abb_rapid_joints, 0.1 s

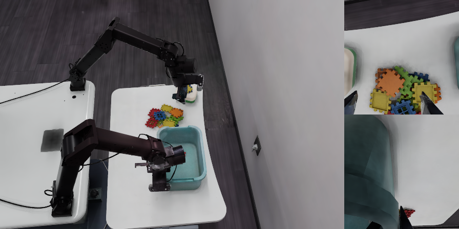R joints 11 110 74 -48 -22 104, 352 -173 110, 1 39 -92, -100 5 1, 14. L joints -19 128 115 -57 -2 -5, 487 136 153, 27 -9 -96, -24 -97 2, 67. Camera 346 -768 1184, 6 62 -79, 100 -9 0
T_ROB_R: MoveAbsJ [11.0,110.2,74.1,-47.7,-21.8,103.8], vmax, fine, tool0;
T_ROB_R: g_MoveTo 13.8;
T_ROB_L: MoveAbsJ [-18.8,128.5,114.6,-57.0,-1.5,-5.0], vmax, fine, tool0;
T_ROB_L: g_MoveTo 67.3;

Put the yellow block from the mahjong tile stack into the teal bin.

T_ROB_R: MoveAbsJ [10.9,110.3,73.8,-47.4,-21.6,103.8], vmax, fine, tool0;
T_ROB_R: g_MoveTo 9.8;
T_ROB_L: MoveAbsJ [-10.4,128.5,115.7,-59.8,-0.7,-3.8], vmax, fine, tool0;
T_ROB_L: g_MoveTo 68.4;
